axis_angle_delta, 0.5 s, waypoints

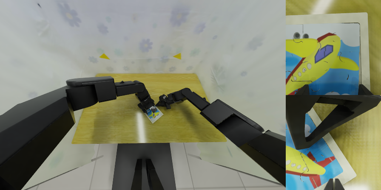R 453 -91 16, -10 77 -63, 99 14 1, 2. L 405 -30 25, -35 -34 -87, -60 80 -6, 46. Base. Camera 218 25 596, 49 -1 -87, 0 -100 1

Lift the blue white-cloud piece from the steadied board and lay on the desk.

right position: -1.6 -1.3 -2.2; rotation: -0.81 0.59 0.03 3.9; gripper: 0.3
left position: -0.1 0.5 -0.7; rotation: 0.98 0.17 0.11 1.0; gripper: 4.5
base: 0.0 0.0 0.1
